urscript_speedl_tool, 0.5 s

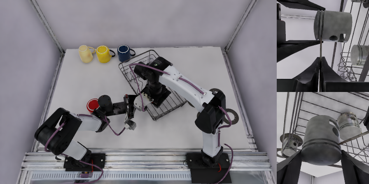R 74 764 429, 1 100 -1, -76 1 64, 58. L -5 769 416, 99 1 17, 1 100 -8, 2. Camera 954, -3 86 51, 100 3 0

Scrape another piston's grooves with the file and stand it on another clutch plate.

speedl(in_tool([0.005, -0.025, 0.000, 0.00, 0.00, 0.72]), a=5) # right
rq_move(204) # right
speedl(in_tool([0.019, 0.002, 0.012, 0.01, 0.07, 0.00]), a=5) # left
rq_move(255) # left
